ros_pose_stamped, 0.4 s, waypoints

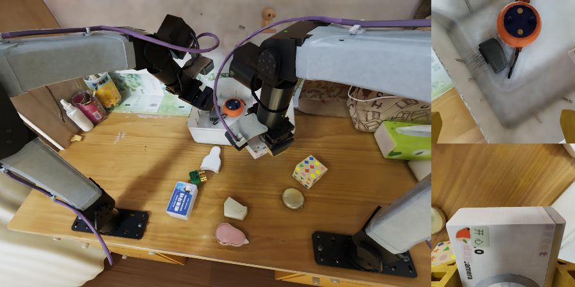R 205 -83 137, 4 3 -100, 81 59 5, 57. L 342 110 147, 41 -27 -87, -52 -85 2, 90. Camera -103 -35 543, 57 14 -81, 13 -99 -8
right_pose: {position: {x: 0.2053, y: -0.0828, z: 0.1367}, orientation: {x: 0.454, y: 0.891, z: 0.024, w: 0.008}}
right_gripper: {position: 0.0571}
left_pose: {position: {x: 0.3418, y: 0.1096, z: 0.1469}, orientation: {x: 0.932, y: -0.261, z: 0.239, w: 0.078}}
left_gripper: {position: 0.0898}

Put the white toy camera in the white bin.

right_pose: {position: {x: 0.2697, y: -0.0860, z: 0.1461}, orientation: {x: 0.482, y: 0.875, z: 0.037, w: 0.019}}
right_gripper: {position: 0.0158}
left_pose: {position: {x: 0.2726, y: 0.1551, z: 0.1433}, orientation: {x: 0.956, y: -0.214, z: 0.191, w: 0.067}}
left_gripper: {position: 0.0902}
